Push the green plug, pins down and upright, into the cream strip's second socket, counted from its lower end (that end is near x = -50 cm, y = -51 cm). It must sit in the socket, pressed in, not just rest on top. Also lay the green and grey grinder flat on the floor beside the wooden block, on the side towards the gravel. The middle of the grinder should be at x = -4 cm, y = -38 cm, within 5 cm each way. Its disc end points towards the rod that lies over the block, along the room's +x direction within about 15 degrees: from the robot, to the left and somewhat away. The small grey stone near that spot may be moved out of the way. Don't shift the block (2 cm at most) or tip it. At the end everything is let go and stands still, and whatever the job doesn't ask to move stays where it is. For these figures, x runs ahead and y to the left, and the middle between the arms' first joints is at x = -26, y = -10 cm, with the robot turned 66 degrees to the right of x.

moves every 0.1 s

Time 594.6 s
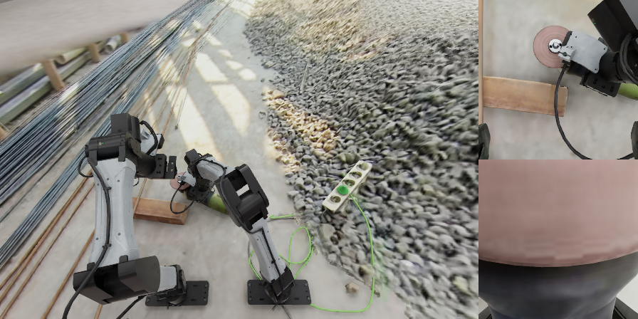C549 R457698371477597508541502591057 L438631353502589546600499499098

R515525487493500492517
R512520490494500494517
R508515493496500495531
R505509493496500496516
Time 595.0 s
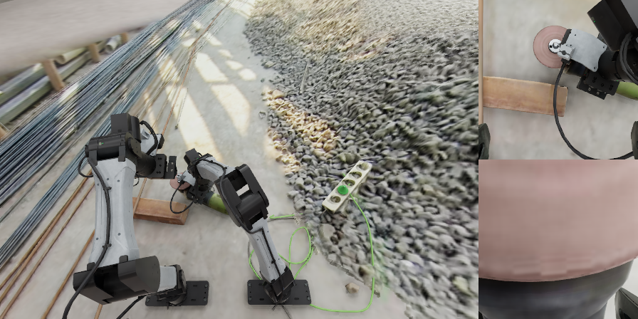C549 R457698372476597510541500591080 L438631353502589546600499499098

R504506493496500497508
R503502495497501498500
R509485492496501498500
R515468488495501497500
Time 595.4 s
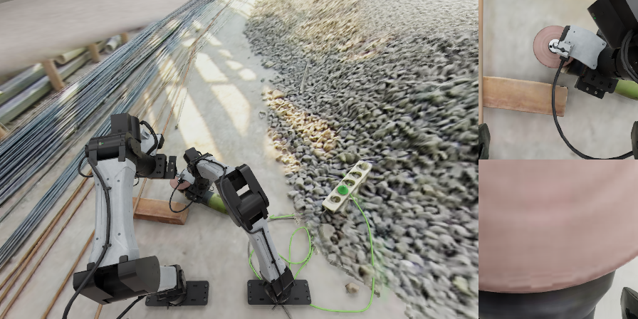C549 R456695374474596513541499591088 L438631353502589546600499499098

R520452484495500496500
R523445480494500496500
R528449478492500494500
R532456476490500492500
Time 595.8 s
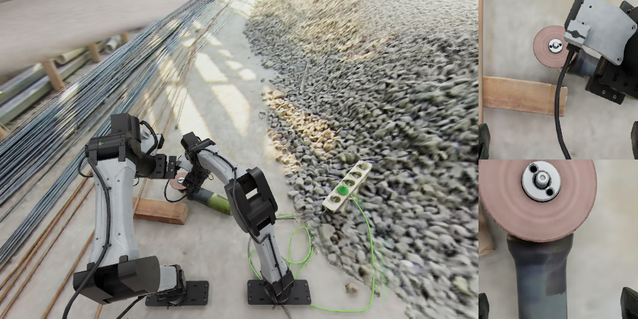C549 R457674374470594518541495591088 L438631353502589546600499499098

R529480476488500491500
R524499476487500491500
R520513477487500491500
R517516481488500492500
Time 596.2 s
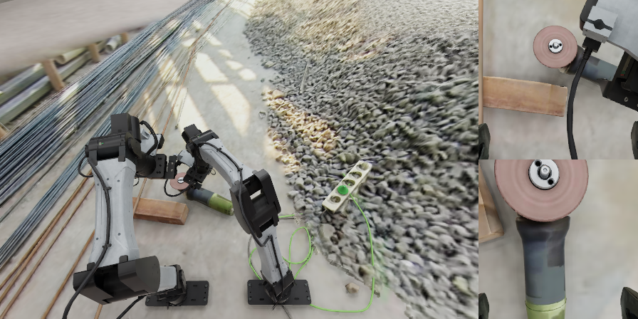C549 R460667372471594516540497591088 L438631353502589546600499499098

R514515484490500493500
R513514486491500494500
R513514487491500494500
R513514487491500494500
R513514487491501494500
R513514487491501494500
R512514486491501494500
R512514486491501494500
R513514486491501494500
R512514486491501494500
R512514486491501494500
R513514486491501494500
R513514487491501494500
R512514487491501494500
R512514486491501494500
R512514486491501494500
R512514486491501494500
R513514486491501494500
R513514486491501494500
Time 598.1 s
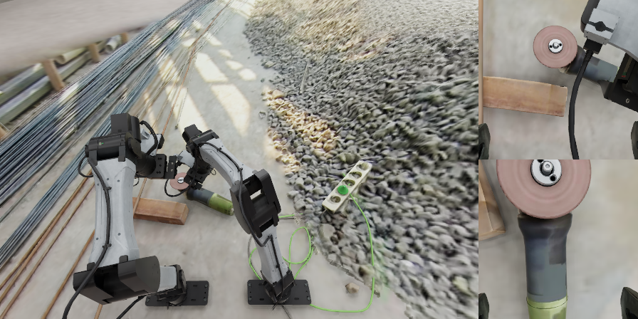C549 R460667372472595515540497592088 L438631353502589546600499499098

R512514487492501494500
R511513488492501494500
R511513489493500494500
R511513489493500494500
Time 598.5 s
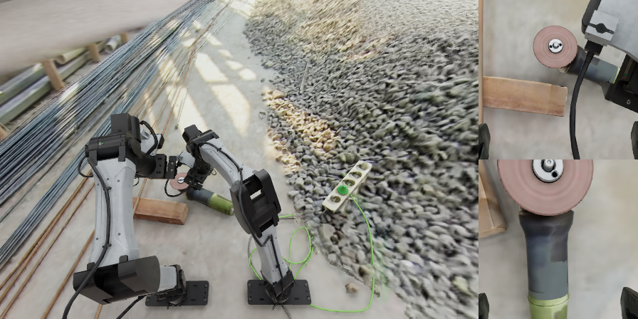C549 R461667371472595514540498592088 L438631353502589546600499499098

R510513490493501495500
R510513490493501495500
R510513490493501495500
R510513489493501494500
R510513489493501494500
R509512490493500495500
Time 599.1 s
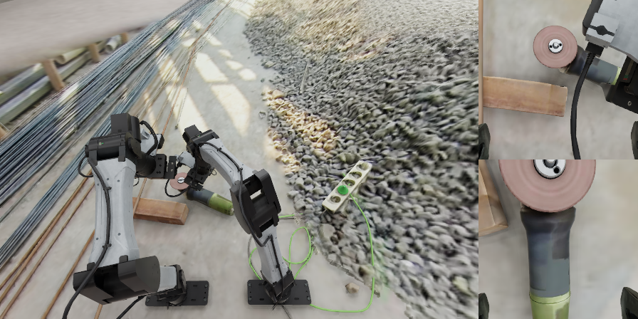C549 R461668370473595513540499592088 L438631353502589546600499499098

R508511492494500496500
R508511493495501496500
R507511494495501496500
R507511493495501496500
